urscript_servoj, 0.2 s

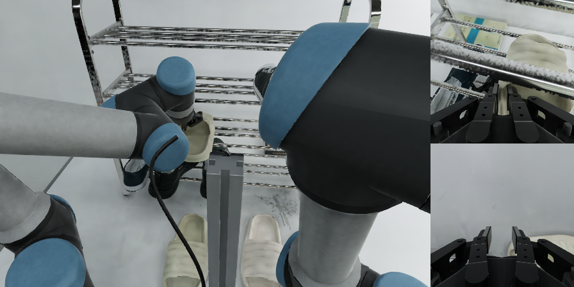R joints -215 -108 131 -113 -90 56, 348 -376 184, -1 1 -100, -100 2 1, 30. L joints -233 -107 132 -130 -55 -63, 450 157 262, 59 16 -79, 26 -96 0, 10. Camera -244 -20 693, 82 9 -57, 10 -99 0
servoj([-3.7493, -1.8771, 2.2842, -1.9729, -1.5691, 0.9807]) # right
rq_move(165) # right
servoj([-4.0693, -1.8758, 2.2969, -2.2749, -0.9651, -1.1044]) # left
rq_move(225) # left

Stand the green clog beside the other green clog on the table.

servoj([-4.0755, -1.8849, 2.2951, -2.2575, -0.9574, -1.1095]) # left
rq_move(255) # left
